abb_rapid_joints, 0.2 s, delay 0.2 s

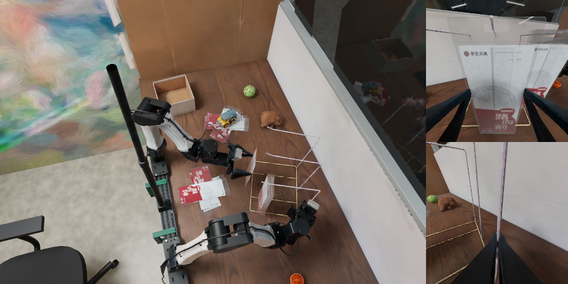R joints -4 126 72 42 -41 -7, 568 -175 149, 78 61 -16, 62 -79 -1, 3. L joints -38 90 32 52 -13 -2, 374 19 207, 92 -39 -9, -39 -92 0, 82. Camera 101 -458 1240, 13 51 -85, 97 -24 0
T_ROB_R: MoveAbsJ [-3.8,126.4,71.8,42.1,-41.4,-7.0], vmax, fine, tool0;
T_ROB_R: g_MoveTo 3.0;
T_ROB_L: MoveAbsJ [-37.6,89.6,32.0,51.9,-12.8,-2.1], vmax, fine, tool0;
T_ROB_L: g_MoveTo 82.3;

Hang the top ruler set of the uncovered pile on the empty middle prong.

T_ROB_R: g_MoveTo 0.0;
T_ROB_L: MoveAbsJ [-37.4,91.6,34.8,55.1,-14.2,-0.9], vmax, fine, tool0;
T_ROB_L: g_MoveTo 71.5;
